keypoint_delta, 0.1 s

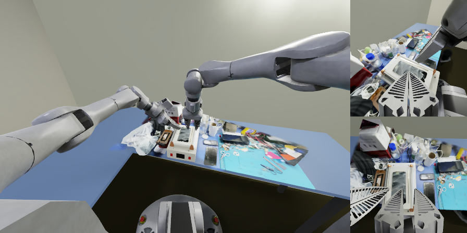R 104 451 637, 8 94 33, 97 0 -23, 37. L 24 469 663, 67 71 20, 27 1 -96, 0. Base. Camera 630, 0 51 86, 100 0 0

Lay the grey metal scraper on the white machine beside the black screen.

R499481496487499505512499499 L476487494499500501498500501 B500500500
